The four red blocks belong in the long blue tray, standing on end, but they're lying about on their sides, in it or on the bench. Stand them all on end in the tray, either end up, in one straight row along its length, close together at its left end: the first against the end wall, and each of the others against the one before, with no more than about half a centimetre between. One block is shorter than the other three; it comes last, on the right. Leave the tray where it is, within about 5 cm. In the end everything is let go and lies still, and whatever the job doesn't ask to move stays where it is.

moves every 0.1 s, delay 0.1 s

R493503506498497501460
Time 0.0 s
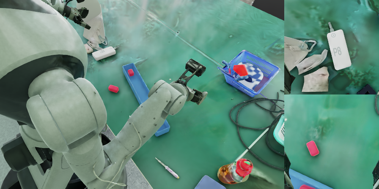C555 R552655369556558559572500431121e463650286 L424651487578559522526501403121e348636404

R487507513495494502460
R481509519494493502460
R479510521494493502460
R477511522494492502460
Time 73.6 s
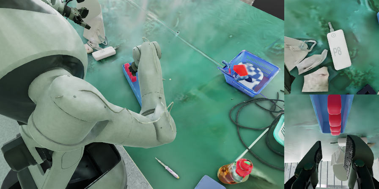C555 R489679418481588543408500460032e506632312 L424651487578559522526501403121e348636404

hold
hold
hold
hold
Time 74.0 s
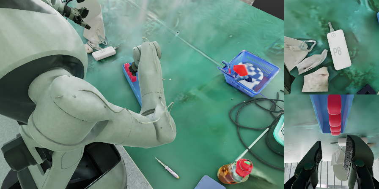C555 R489679418481588543408500460032e506632312 L424651487578559522526501403121e348636404

hold
hold
hold
hold
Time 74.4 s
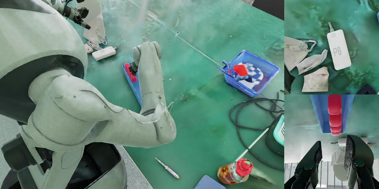C555 R489679418481589543408500460032e506632312 L424651487578559522526501403121e348636404

hold
hold
hold
hold
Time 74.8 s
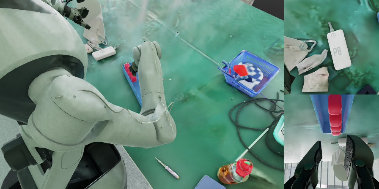C555 R489679418481589543408500460032e506632312 L424651487578559522526501403121e348636404

done
